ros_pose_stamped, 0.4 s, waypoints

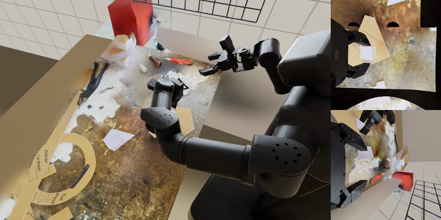R 477 -243 155, 79 9 -60, 13 -99 2, 108. L 484 18 8, 0 0 -100, 11 -99 0, 71. Camera 106 524 942, 36 -44 -82, -78 -63 0
right_pose: {position: {x: 0.4765, y: -0.2434, z: 0.1553}, orientation: {x: -0.892, y: -0.063, z: -0.446, w: 0.020}}
right_gripper: {position: 0.1078}
left_pose: {position: {x: 0.4842, y: 0.0175, z: 0.0083}, orientation: {x: -0.998, y: -0.057, z: 0.000, w: 0.001}}
left_gripper: {position: 0.0706}

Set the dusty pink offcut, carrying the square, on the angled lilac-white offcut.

left_pose: {position: {x: 0.4874, y: 0.0259, z: 0.0235}, orientation: {x: -0.998, y: -0.070, z: -0.001, w: 0.002}}
left_gripper: {position: 0.0551}
